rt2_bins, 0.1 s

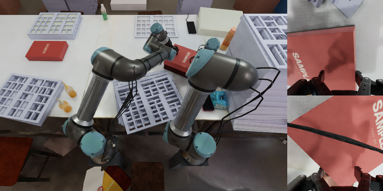R 661 -432 107, 42 -19 -89, 82 50 29, 72. L 751 -207 102, 16 -51 -85, 59 73 -33, 72. Camera -171 19 984, 51 1 -86, 1 -100 -1

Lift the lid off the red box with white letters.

0 130 132 128 128 128 128 47 130 132 128 128 128 128 47
